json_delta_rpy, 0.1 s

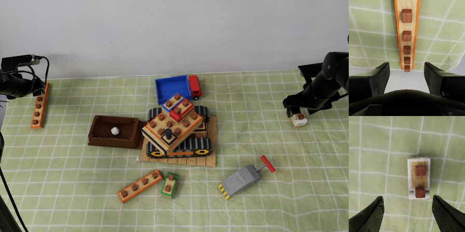R 429 -332 75, 13 2 -99, 14 -99 0, 57. L 533 509 67, 49 7 -87, -14 99 0, 54. Camera 13 -3 711, 54 5 -84, 1 -100 -5

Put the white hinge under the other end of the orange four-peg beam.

{"right": {"position": {"x": 1.5, "y": -2.3, "z": -0.7}, "rotation": {"roll": 0.0, "pitch": -0.1, "yaw": 0.2}}, "left": {"grip": 0.55}}
